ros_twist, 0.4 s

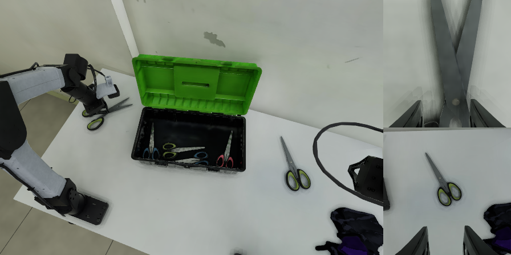R 268 -357 316, 47 0 -88, -1 -100 0, 31. L 350 398 28, 18 -12 -98, -65 -76 -3, 40. Camera 78 -60 718, 40 13 -91, 32 -95 0

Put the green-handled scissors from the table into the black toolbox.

right_twist: {linear: {x: 0.000, y: 0.000, z: 0.000}, angular: {x: 0.00, y: 0.00, z: 0.00}}
right_gripper: {position: 0.031}
left_twist: {linear: {x: 0.001, y: 0.000, z: 0.000}, angular: {x: 0.00, y: -0.01, z: -0.01}}
left_gripper: {position: 0.040}
